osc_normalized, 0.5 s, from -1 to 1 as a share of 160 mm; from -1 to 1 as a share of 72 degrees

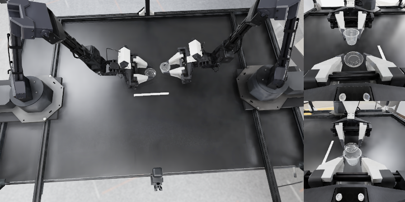R 98 -70 40, 1 97 -25, 100 -1 0, 33. L 92 3 25, 0 -96 -30, -100 -1 1, 47. Camera -309 15 773, 34 -2 -94, -6 -100 0

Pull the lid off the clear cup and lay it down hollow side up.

[0.000, 0.000, 0.000, 0.000, 0.000, 0.000, 0.08, 0.002, -0.001, 0.001, 0.000, 0.000, 0.000, -0.36]
